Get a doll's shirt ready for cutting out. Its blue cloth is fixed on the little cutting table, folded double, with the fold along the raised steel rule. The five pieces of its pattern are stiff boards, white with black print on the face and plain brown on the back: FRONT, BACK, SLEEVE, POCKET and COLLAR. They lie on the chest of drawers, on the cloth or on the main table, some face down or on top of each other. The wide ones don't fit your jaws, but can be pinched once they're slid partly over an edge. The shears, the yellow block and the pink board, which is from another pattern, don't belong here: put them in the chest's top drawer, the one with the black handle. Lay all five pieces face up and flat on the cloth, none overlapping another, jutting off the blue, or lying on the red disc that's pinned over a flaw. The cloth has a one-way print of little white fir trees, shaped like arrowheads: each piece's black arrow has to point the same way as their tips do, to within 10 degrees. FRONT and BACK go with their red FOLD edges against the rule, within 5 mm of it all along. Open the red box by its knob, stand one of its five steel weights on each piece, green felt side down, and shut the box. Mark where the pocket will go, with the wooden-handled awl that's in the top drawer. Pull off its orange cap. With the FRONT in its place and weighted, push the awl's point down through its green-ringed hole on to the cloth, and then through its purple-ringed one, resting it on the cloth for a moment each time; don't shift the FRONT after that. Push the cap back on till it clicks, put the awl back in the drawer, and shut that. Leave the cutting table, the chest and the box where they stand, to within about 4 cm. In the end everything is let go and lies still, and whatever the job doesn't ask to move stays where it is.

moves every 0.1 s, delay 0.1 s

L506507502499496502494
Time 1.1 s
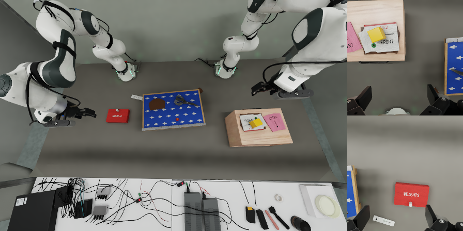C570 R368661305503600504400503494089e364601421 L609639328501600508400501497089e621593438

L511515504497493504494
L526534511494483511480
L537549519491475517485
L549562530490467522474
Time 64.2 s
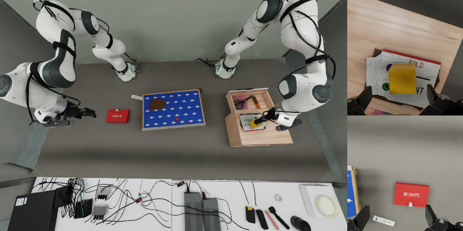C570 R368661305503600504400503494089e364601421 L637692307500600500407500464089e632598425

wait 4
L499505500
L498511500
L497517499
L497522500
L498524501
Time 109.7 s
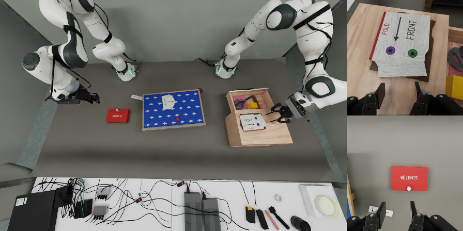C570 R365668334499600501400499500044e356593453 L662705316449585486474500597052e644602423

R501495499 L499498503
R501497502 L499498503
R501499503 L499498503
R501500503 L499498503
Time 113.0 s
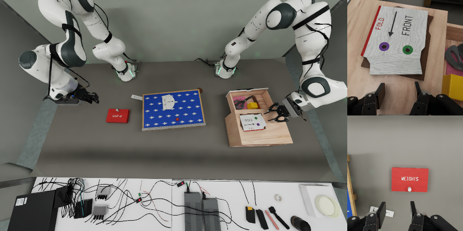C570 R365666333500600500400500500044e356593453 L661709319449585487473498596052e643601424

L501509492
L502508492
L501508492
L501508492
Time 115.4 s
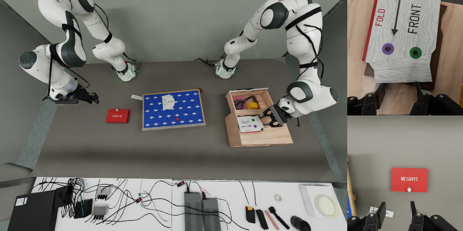C570 R365667333500600500400500500044e356593453 L653710311475596493475500597052e636601422

L503494515507498473500
L504494514507498473500
L501493513506498478500
L497493511504498482500
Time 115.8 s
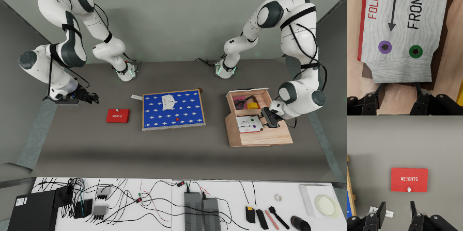C570 R365667333500600500400500500044e356593452 L652710311499600500475500597052e632600422

L493492510503498488500
L491492510503498491500
L495492510503498494500
L496491510502498495500
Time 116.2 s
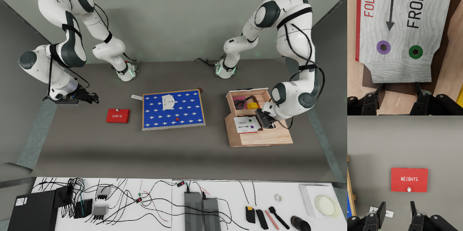C570 R365667333500600500400500500044e356593452 L648710311507600501475500597052e630600422

L497491508502497495500
L497491508502497495500
L496491507502497495500
L496491507502498495500
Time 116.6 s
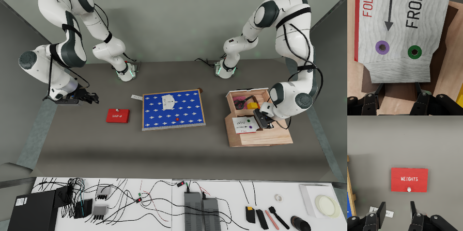C570 R365667333500600500400500500044e356593452 L645710311507600502475500597052e629600421

L496491506502498495500
L497491505502498495500
L500491505501498495500
L504492505501498495500
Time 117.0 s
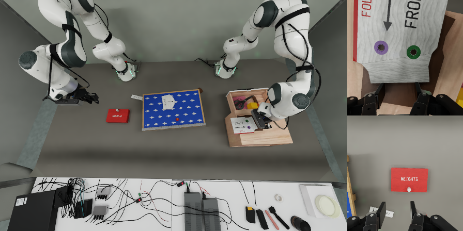C570 R365667333500600500400500500044e356593452 L642710311507600502475500597052e629600421

L506492506501498495500
L508492506501498495500
L508492506501498495500
L508492506501498495500
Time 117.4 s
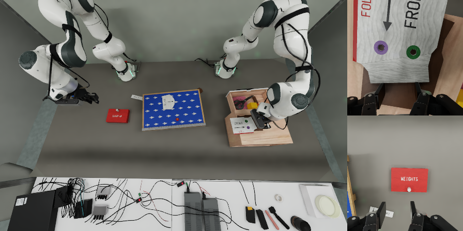C570 R365667333500600500400500500044e356593452 L641710311508600502475500597052e628600421

L500500500500500500500
L500500500500500500500
hold
hold
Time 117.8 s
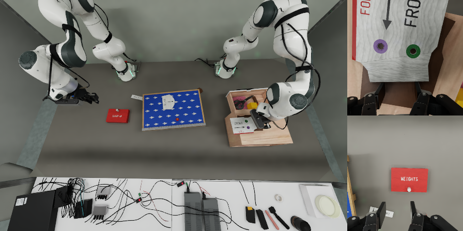C570 R365667333500600500400500500044e356593452 L642710311509600503474500597052e628600421

hold
hold
hold
hold
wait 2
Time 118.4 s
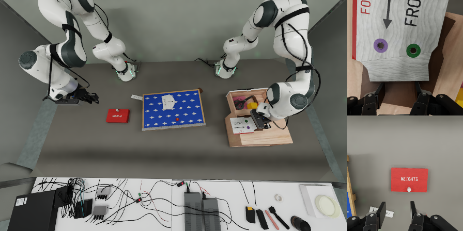C570 R365667333500600500400500500044e356593452 L642710311509600503474500597052e628600421

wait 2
L499490499
L499480499
L486464499497496494500
L472451500494491487500
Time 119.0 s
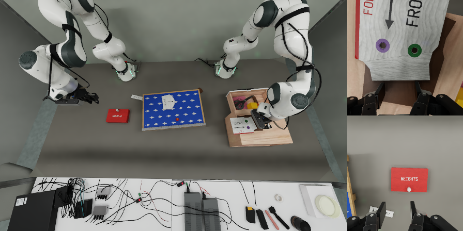C570 R365667333500600500400500500044e356593452 L642708310509600502474500597052e628600422

L452455501488484477500
L438466503485480471500
L448481506488485477500
L450494507485484477500
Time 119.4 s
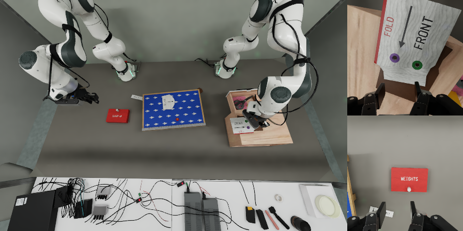C570 R365667333500600500400500500044e356593452 L629696308531595494462518591052e623598426

L458500505482482474500
L459503503477480470493
L452507501475480469493
L451513497472482469493
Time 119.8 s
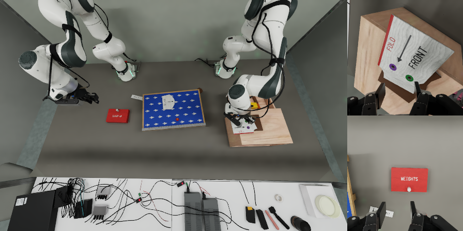C570 R365667333500600500400500500044e356593452 L615694310558580485455546576048e615599425

L455516492470483469500
L462520488468485470500
L467524486466487471500
L473527486466490471500
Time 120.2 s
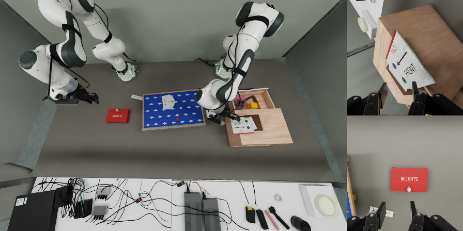C570 R365667333500600500400500500044e356593452 L601697311582552476464580549045e604606416

L477528487465492471500
L482525488469494474500
L484522489472496477500
L488514490479497483500
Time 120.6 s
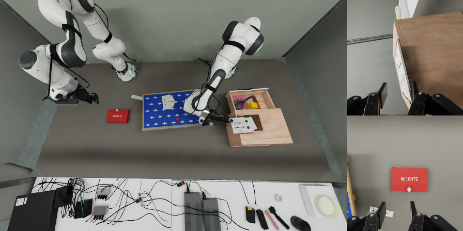C570 R365667333500600500400500500044e356593452 L595706310594518471486598517045e590621405

L491507490485498488500
L494500491491499492500
L496494492494499495500
L500500500500500500500
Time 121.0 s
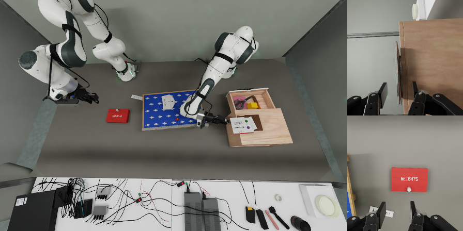C570 R365667333500600500400500500044e356593452 L593710310596504472497600504045e582632401

L500500500
L500502501
L499502501
L499502501
L502502499500500499500
L505502496
L509501494499501497500
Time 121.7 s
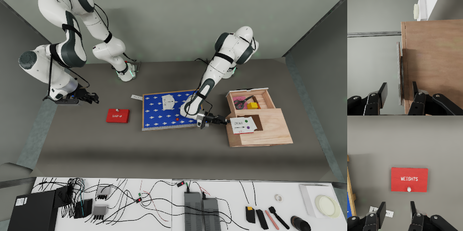C570 R365667333500600500400500500044e356593452 L593709309596504472497600503045e583632401

L512501491498501497500
L515501491498501497500
L518502493499501497500
L520503494499502497500
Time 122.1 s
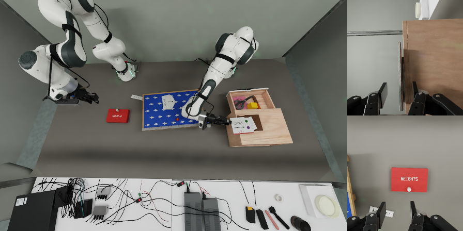C570 R365667333500600500400500500044e356593452 L597708308596503474498600501045e584632400

L521504495500503498500
L520504497500503498500
L520505499501503498500
L516505500501503498500
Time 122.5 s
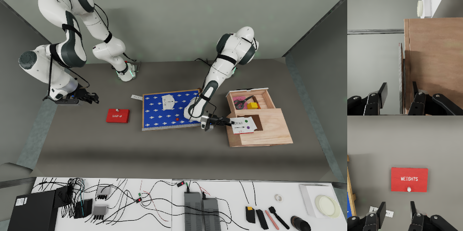C570 R365667333500600500400500500044e356593452 L601708307597502475498600500045e585632399

L512505500501503499500
L509505501501504499460
L507505501501504499460
L506504502501504498460
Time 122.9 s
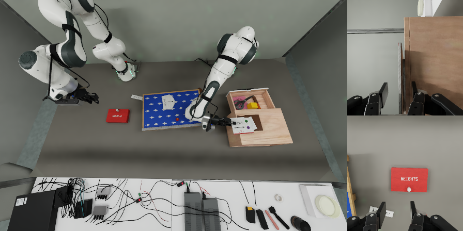C570 R365667333500600500400500500044e356593452 L603708306597502475498600500034e586631399

L506504502502503498475
L506504503502503498492
L505504504502502498495
L503504504502501498495
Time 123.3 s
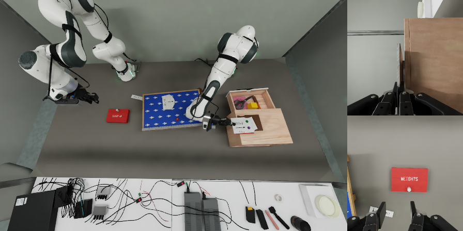C570 R365667333500600500400500500044e356593452 L604708306596502473498600499006e587630400

L501504504502501498495
L500504504
L499504503
L499505502
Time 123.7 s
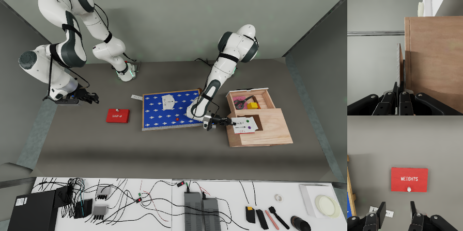C570 R365667333500600500400500500044e356593452 L605708306596501472498600500006e587629400

L499505502
L498505502
L499505502
L499505502
L499505502
L498498502
L497490502
L483470504501500501495
L470450506500500504495
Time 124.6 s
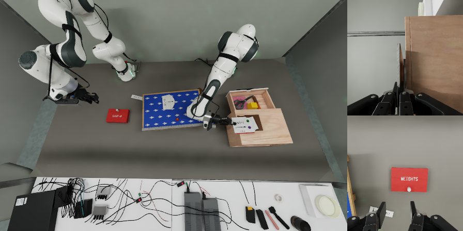C570 R365667333500600500400500500044e356593452 L605708306596501472499600500006e587628401

L444447517497501513495
L423450528494500522495
L410459539493499529495
L405467542492498533495
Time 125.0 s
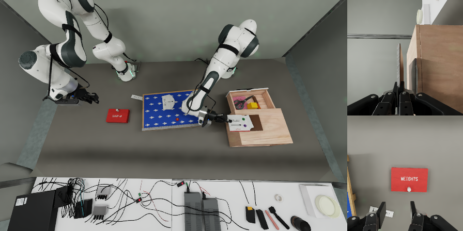C570 R365667333500600500400500500044e356593452 L591699310594510468489599498006e586622407

L406474541492497535495
L407479538492496536495
L408481535493495536495
L407482535494494536495
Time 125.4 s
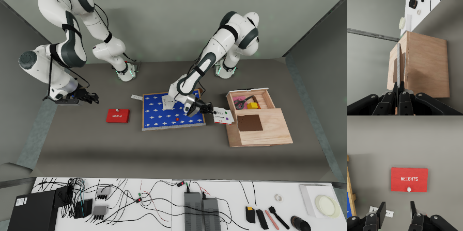C570 R365667333500600500400500500044e356593452 L563693323587535464460591491006e584615416

L406481535495493536495
L404481536496492536495
L417495531497492531495
L431509525498493526495
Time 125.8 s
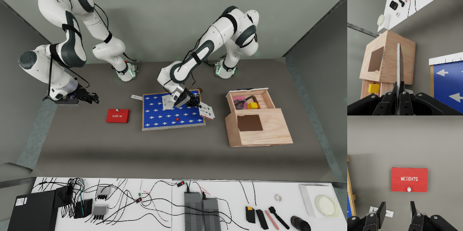C570 R365667333500600500400500500044e356593452 L538690334572558463434573484006e583613420

L455523516500494518495
L473533508502495512495
L484529503503495508495
L489523502503495506495
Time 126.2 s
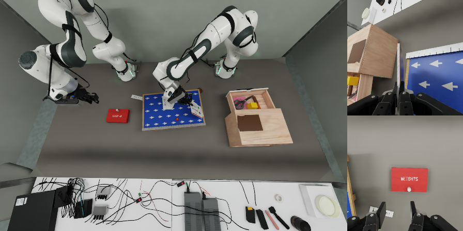C570 R365667333500600500400500500044e356593452 L526697338564567462424562481006e581614421

L490510502502495506495
L491500502502496506495
L491494502502496505495
L491494502502496505495
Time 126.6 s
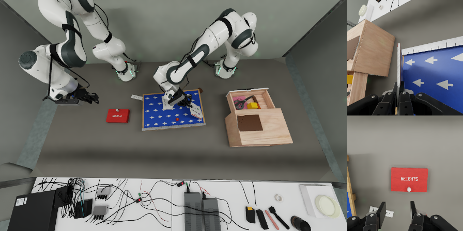C570 R365667333500600500400500500044e356593452 L526702339564567463424562481006e580616419

L491494502502496505495
L491494502502496505495
L491494502502496505495
L492494501501497504495
L495496500
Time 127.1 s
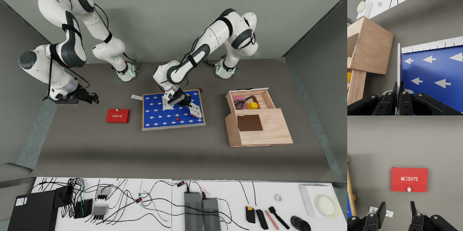C570 R365667333500600500400500500044e356593452 L525701339563570465422560480006e580616419

L497498500
hold
L500502501
L501502501
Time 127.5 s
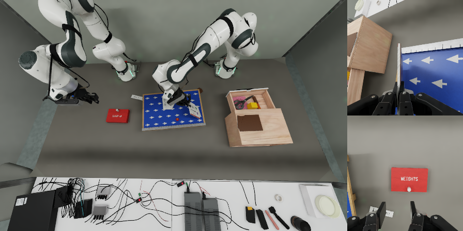C570 R365667333500600500400500500044e356593452 L523700339561571465421558479006e580616419

L501502500
hold
hold
hold
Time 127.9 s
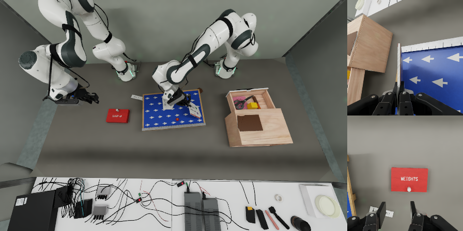C570 R365667333500600500400500500044e356593452 L524701339562571466422559479006e579616419

L500498499
hold
L500499500500501500514
L500499500500501500511
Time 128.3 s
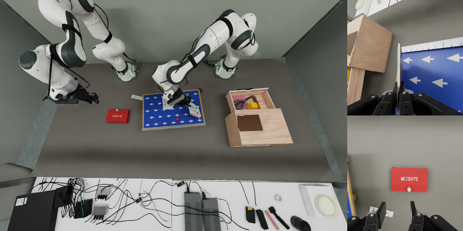C570 R365667333500600500400500500044e356593452 L523701339562571466422559479006e579617418

L501499500500501500511
hold
hold
hold
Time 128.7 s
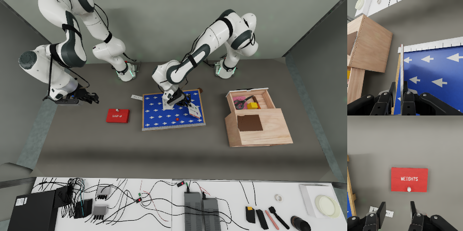C570 R365667333500600500400500500044e356593452 L523701339562571466422559479016e579617418

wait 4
L499501499500501500516
L497502498500501500516
L492507497500501500527
L488512496500501500513
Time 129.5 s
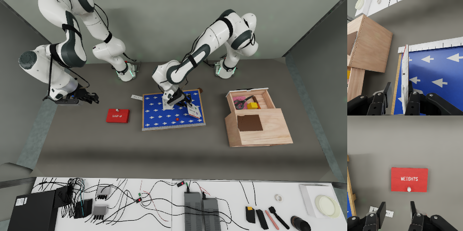C570 R365667333500600500400500500044e356593452 L523701339562571466422559479032e579617418

L483519494500501500511
L477524492
L474528491
L472530489
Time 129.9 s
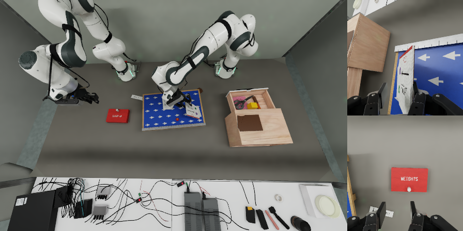C570 R365667333500600500400500500044e356593452 L521704339562572467421559480045e578619417

L474531488
L475531488
L478531488497499499500
L480530489496499499500
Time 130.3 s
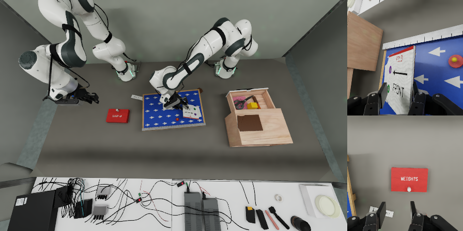C570 R365667333500600500400500500044e356593452 L516713338561572468421559482045e573625415

L482531489496499499500
L483531490496499499500
L482522489496500499500
L480514489496500499500
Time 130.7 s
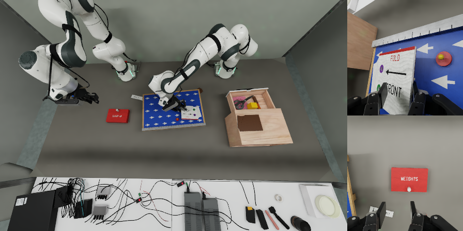C570 R365667333500600500400500500044e356593452 L513721338562572469422559482045e569632413

L476506488495500500500
L474502488496500499500
L477500489496500498500
L480501490497500498500
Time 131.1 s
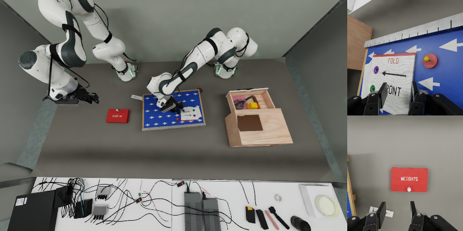C570 R365667333500600500400500500044e356593452 L508723336561573468421558481045e566637412

L485502492497500497500
L490503493498501497500
L493502493498501497500
L495501494498501497500
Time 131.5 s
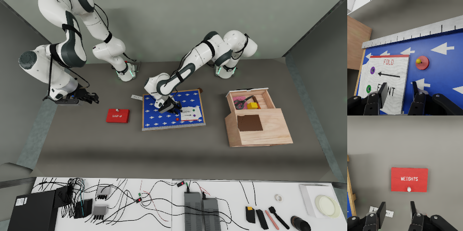C570 R365667333500600500400500500044e356593452 L505723335561573468421557480045e563642413

L496500495497501497500
L496500496497501497500
L495500497497501498500
L496500498
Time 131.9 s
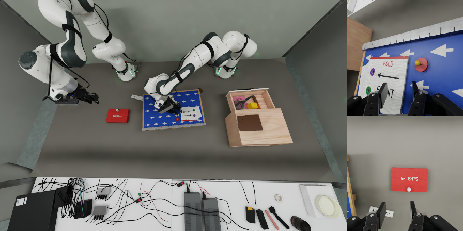C570 R365667333500600500400500500044e356593452 L504724334562572467421558480045e562644413

L498500498
L500499497
L502499497
L502499498
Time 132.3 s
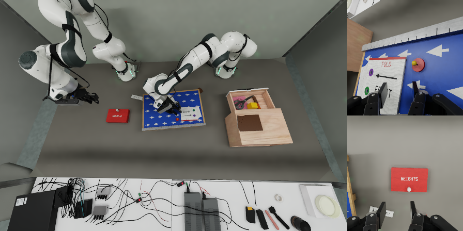C570 R365667333500600500400500500044e356593452 L503724334562570465422559479045e561646414

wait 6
L500500502
L500500502
L500500503
L500500502
hold
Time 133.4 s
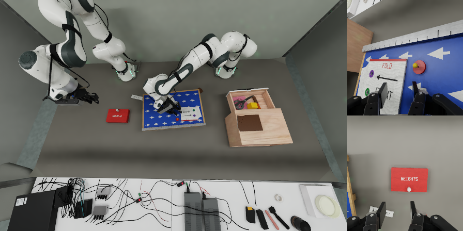C570 R365667333500600500400500500044e356593452 L503724333562570466422559479045e561646413

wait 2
L496494500
L491488498
L485467499500503504500
L480447499500505509500
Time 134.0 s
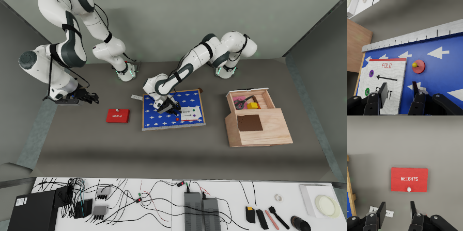C570 R365667333500600500400500500044e356593452 L503723333561571466421558480045e561645413

L491454507503504513500
L504468514507503517500
L520487522511501518500
L532500526513500518500
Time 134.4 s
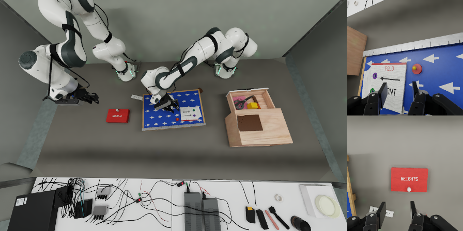C570 R365667333500600500400500500044e356593452 L498711334550579465414549485045e567635414

L546508536516498523506
L554512546520497528506
L562515553522497532506
L570515555523497532500
